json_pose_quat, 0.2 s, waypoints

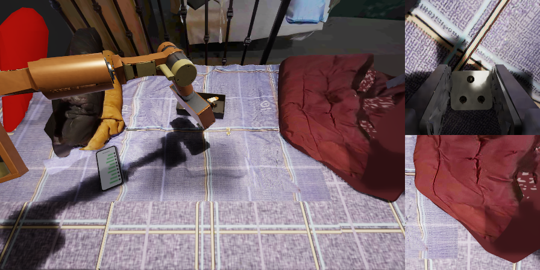R 428 -460 327, 28 0 -96, 2 -100 1, 84. L 477 5 80, -1 -25 -97, -79 -59 16, 21. Camera 170 2 586, 45 0 -89, 0 -100 0
{"right": {"position": [0.428, -0.460, 0.327], "rotation": [0.003, 0.990, 0.013, 0.140], "gripper": 0.084}, "left": {"position": [0.477, 0.005, 0.080], "rotation": [0.114, 0.889, -0.441, 0.050], "gripper": 0.021}}

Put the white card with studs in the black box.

{"right": {"position": [0.429, -0.462, 0.328]}, "left": {"position": [0.511, 0.026, 0.106], "rotation": [0.114, 0.921, -0.366, 0.070], "gripper": 0.019}}
